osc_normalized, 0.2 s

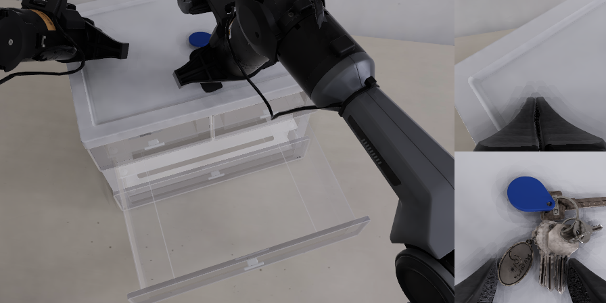R 402 30 244, 39 29 -88, 59 -81 0, 54. L 433 225 243, 69 -11 -72, -17 -99 -1, 0. Camera 17 -29 717, 47 7 -88, 14 -99 0

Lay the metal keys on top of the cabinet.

[0.009, 0.006, -0.049, 0.002, 0.003, 0.011, 0.21, 0.000, -0.004, -0.001, -0.001, 0.000, -0.007, 1.00]
